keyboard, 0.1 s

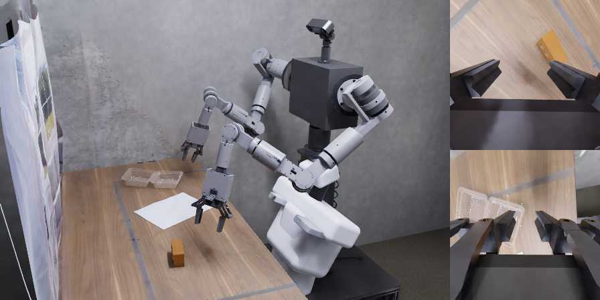R -182 799 2061, -34 91 24, 93 30 20, 34. L -60 791 1370, -22 95 -21, -89 -11 44, 74. Camera 923, 0 34 94, 100 0 0

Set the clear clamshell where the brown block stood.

R> a2 f6 s17 e5 j3 z2 L> a23 f3 w3 q4 j2
